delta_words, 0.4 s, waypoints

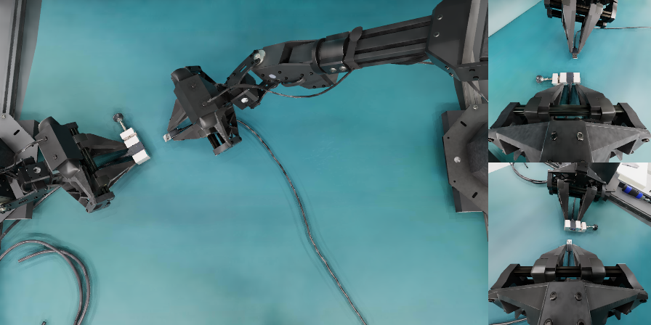R -123 637 187, -75 57 -33, -50 -17 85, 13. L -221 655 146, 69 59 42, 51 0 -86, 29. Camera 674, 0 98 20, 100 0 0

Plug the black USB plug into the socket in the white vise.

R left 16 up 2 away 2 tipleft 1 close 13 L left 1 down 1 tipaway 0 open 1
